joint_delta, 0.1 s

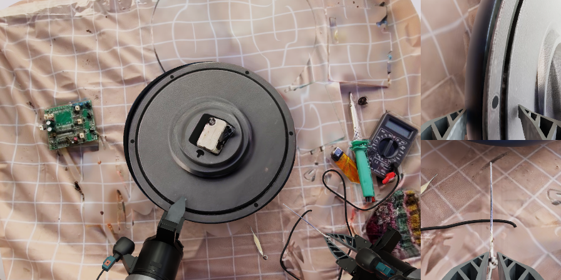R joints -95 -48 33 -59 23 -17 12, 209 -211 50, 41 50 -77, 77 -63 0, 6. L joints 111 -89 -73 -60 -84 -1 -10, 264 51 63, 72 -26 -65, 62 -20 76, 37. Camera 302 -5 741, 13 1 -99, 0 -100 -1

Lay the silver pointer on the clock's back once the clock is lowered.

R500500500500500500500496 L460487500611502487407473
